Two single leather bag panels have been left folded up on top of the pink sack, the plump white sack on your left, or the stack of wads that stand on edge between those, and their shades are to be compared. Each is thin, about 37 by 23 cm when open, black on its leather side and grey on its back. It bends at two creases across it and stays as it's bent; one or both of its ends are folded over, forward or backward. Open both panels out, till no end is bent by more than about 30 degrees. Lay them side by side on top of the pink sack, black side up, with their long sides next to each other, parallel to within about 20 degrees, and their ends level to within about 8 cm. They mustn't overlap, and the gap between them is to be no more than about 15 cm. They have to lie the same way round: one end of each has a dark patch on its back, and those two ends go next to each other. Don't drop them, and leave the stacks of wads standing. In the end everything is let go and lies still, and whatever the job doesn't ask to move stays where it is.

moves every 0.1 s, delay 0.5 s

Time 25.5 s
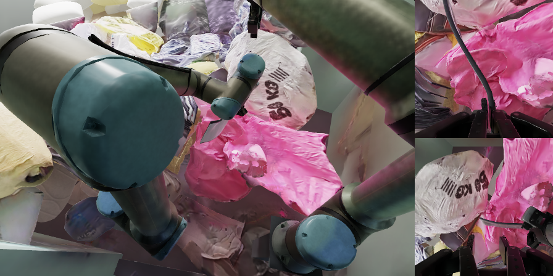C557 R535582404513595528468530410038 L522662384486594530566532432005

L526531490516501510495
L514532494508501504495
L507533496504501502495
L502533499501500501495
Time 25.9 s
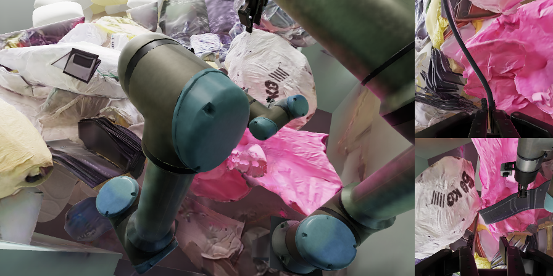C557 R533578403509596525439525425038 L531674381455579542561561450005

L501534498501499503495
L505531499502498504495
L508529499502498506495
L511524499503498508495
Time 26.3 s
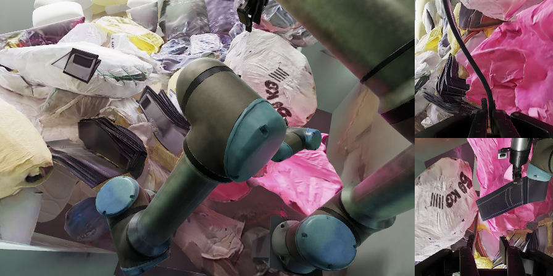C557 R532578403509597524436524427038 L541687378446561557551578465005

L511521498503498509495
L509515498503498508495
L507512498502498506495
L504507499502499504495
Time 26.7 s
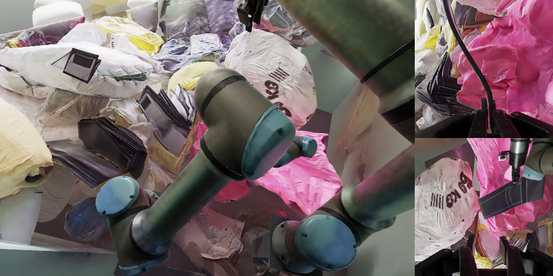C557 R533578403509597524436524427038 L543699378443559557549581467005

L503504499
hold
hold
hold
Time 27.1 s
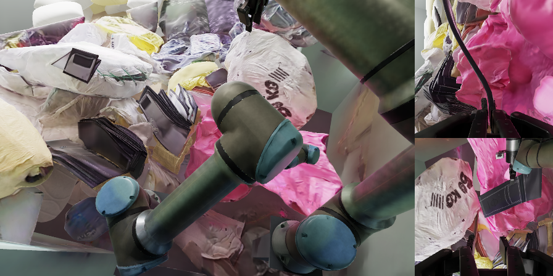C557 R533578403509597525436524427038 L546706378436551557541586470005

hold
R500500500500500500508 L500500500500500500533
R500500500500500500508 L500500500500500500533
R500500500500500500508 L499500500500500500533
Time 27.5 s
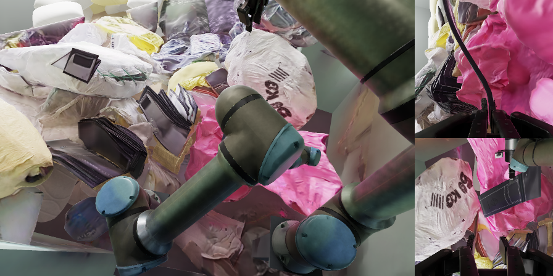C557 R533577403509597525436524427038 L547707377434548558540587472005

L500500500500500500521
L500500500500500500509
hold
hold
hold
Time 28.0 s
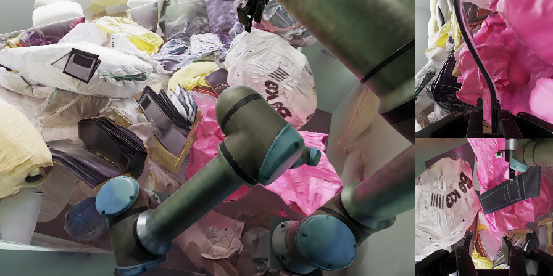C557 R533577403509597525436524427046 L547707377434548558539587472022

hold
hold
hold
hold
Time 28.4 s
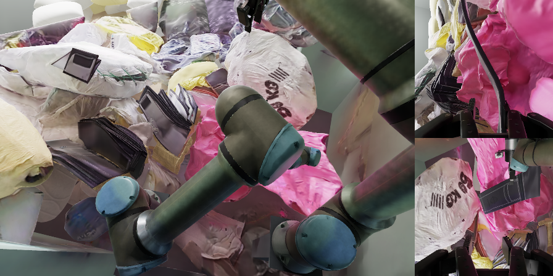C557 R533577403509597525436524427046 L547707377434548558539588472038

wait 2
L501501499499500499500
L503502498498500498500
L507502495497501497500
L510500493497501496500
L515496489498501496500
L518492486499501497500
L521481484
L521473483
L519461487
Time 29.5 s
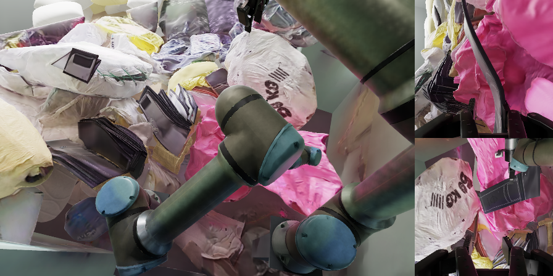C557 R533577403509597525436524427046 L549708376436551557541586470038

L517454490500500499500
R500500499 L508453506500498497500
R500499498499501499500 L501457519500497496500
R500498496 L487469541501495494500
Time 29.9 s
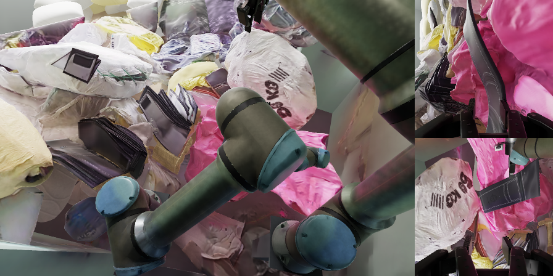C557 R533577403509597525436524427046 L555704371438554557543584468038

R500498495499502499500 L479476553501495493500
R499498494499503499500 L469483563502494492500
R500497493499503499500 L466483564503494492500
R499496494499503498500 L461483563504494493500
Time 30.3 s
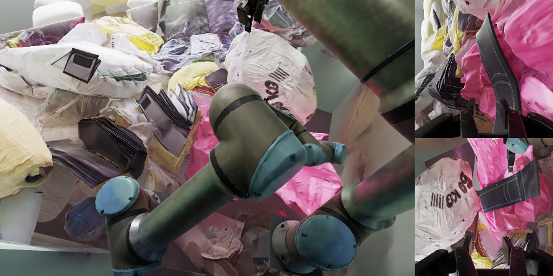C557 R533577403509597524436524427046 L560689370438555556545583468038

R500498494 L458481561504494493500
R500497494499503498500 L453480558505495494500
R500498493 L452479556505495494500
R500496493499503499500 L448478552506495495500
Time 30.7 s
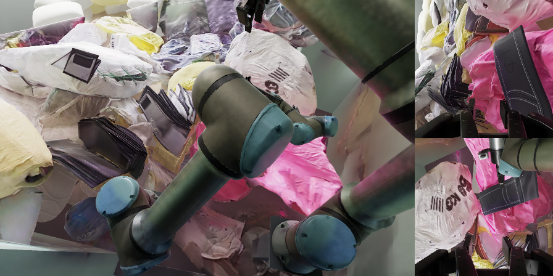C557 R533577401510597523434524429046 L554681386439559553553580472038

R500497493500502499500 L447476550506494496500
R501496494500503498500 L443476545506494496500
R500496494500503498500 L442475544506494497500
R500497494499503498500 L439474539507494497500
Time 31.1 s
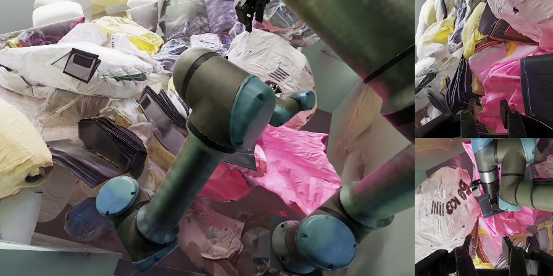C557 R533575399513597522432525431046 L536674411441562552563576482038

R500498494 L438474537507494498500
R500497494499502499500 L435473531507494498500
R500497494500503499500 L434473529507494499500
R501496493500503498500 L432472524508494499500
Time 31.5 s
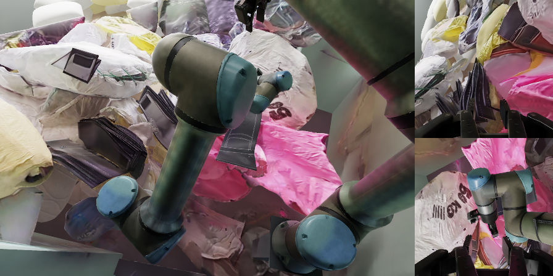C557 R533573396516596521431526433046 L516666429441561552568573492038

R501497494500502498500 L432471522508494500500
R501496493499502498500 L430470517508493500500
R500496494 L430470514508493501500
R501496494500503498500 L429471508508493501500
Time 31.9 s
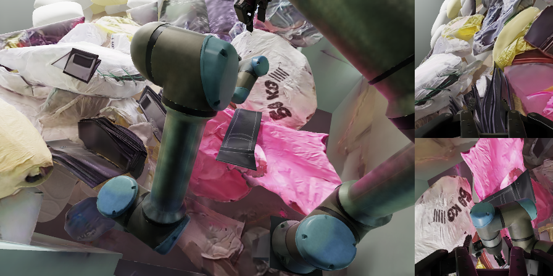C557 R533572394518596520429527435046 L493657442438558553570571504038

R501496494500503498500 L429471505507493502500
R501496494500503498500 L428470500507493503500
R501496494 L428469497507492503500
R501496494500502499500 L429469491508492503500
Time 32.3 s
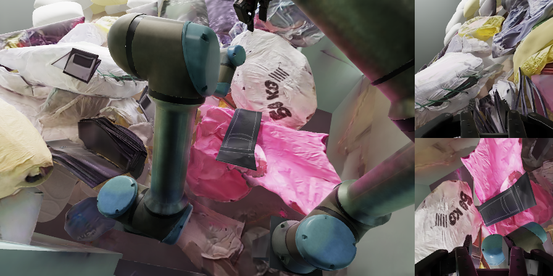C557 R533571391521596519428528437046 L468646449434553554569570517038

R501495494500502498500 L430469489508492503500
R501496494500503498500 L431470484507492505500
R501496494 L431470481507491505500
R501496494500502499500 L433470475507491505500
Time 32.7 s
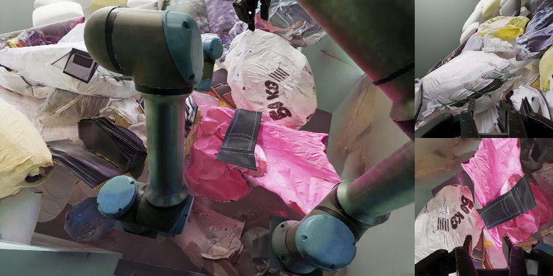C557 R533569389523596518427529439046 L446637451429547552566570528038

R501495494500502498500 L433470472507491505500
R501496494500503498500 L439477472505492505500
R502496494500502498500 L445484473505492505500
R501497495 L456499481503494504500
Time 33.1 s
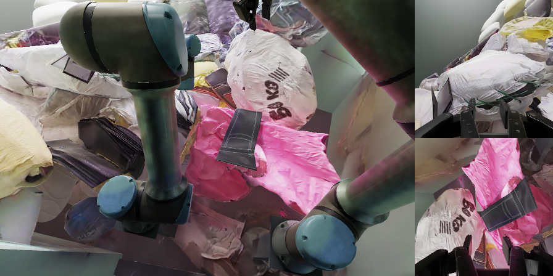C557 R534568387526595517426531441046 L417625446421537548558569543038

R501497496500501499500 L464510487503496503500
R500498498 L476521496
R501499499 L483523500
L491518502
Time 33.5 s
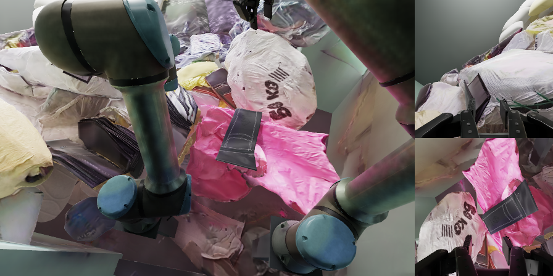C557 R534566384528594517425533443046 L394615436414528542549569554038

L494511501
L498504500
L499502500
hold
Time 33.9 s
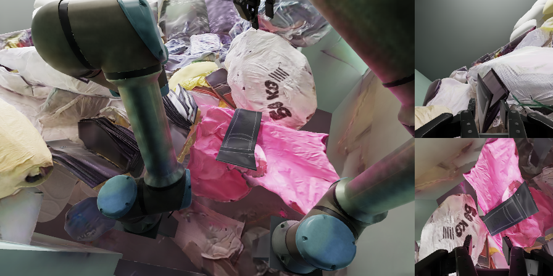C557 R535565383529594516424533444046 L382619432411524538544568559038

hold
L497501501
L494501502
L486502506
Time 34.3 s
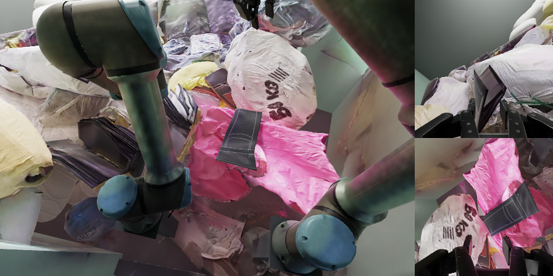C557 R535565383529594516424533444046 L380623432411524538544568558038

L480502508
L477503509
L479503507
L481503507
L481503506
L483502506
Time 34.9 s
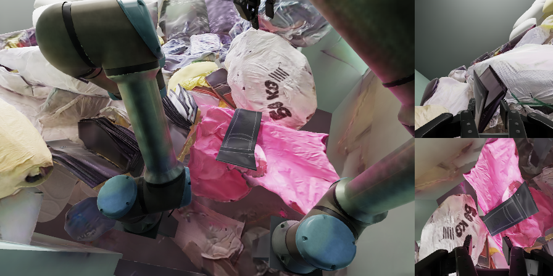C557 R535565383530594516424533444046 L377623434411524538544569558038

L484502505
L489501504
L493501502
L498501501
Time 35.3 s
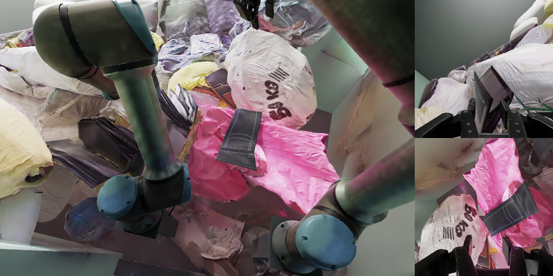C557 R535565383529594516424533444046 L369624436411524538544569558038

hold
hold
hold
hold
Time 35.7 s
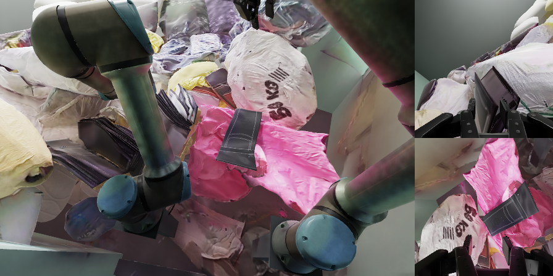C557 R535565383529594516424533444046 L364625438411524538544569558038

L500500500500500500462
L500500500500500500462
L500500500500500500464
L500500500500500500479
L500500500500500500490
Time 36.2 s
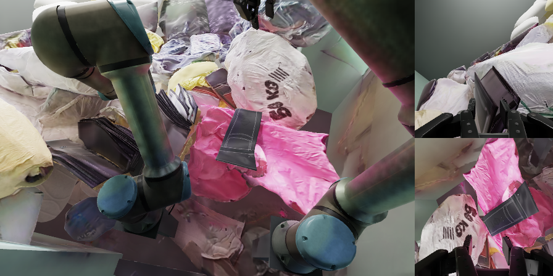C557 R535565383529594516424533444046 L364625438411524538544569558038

L500500500500500500490
L500500500500500500490
hold
hold
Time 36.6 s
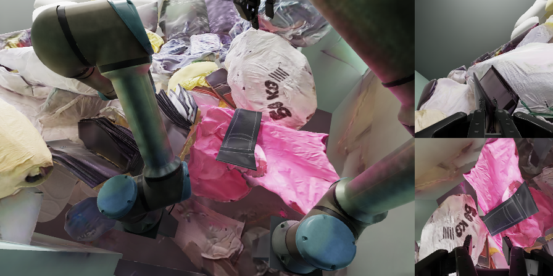C557 R535565383530594516424533444046 L364625438411524538543569558010

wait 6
L500497500
L500495500
L500487500
L500480500
L500469500
L500463501500500500493
L500458500500500500495
L500457500
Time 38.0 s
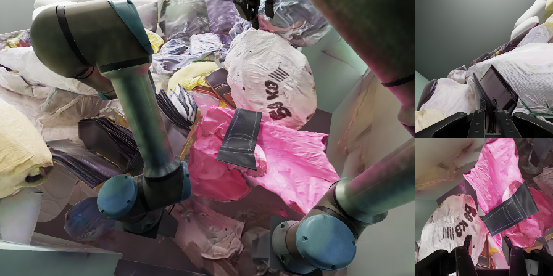C557 R535565383530594516424533444046 L364624438411524538544569558009

L500457499
L500457500
L500457499
L500456499
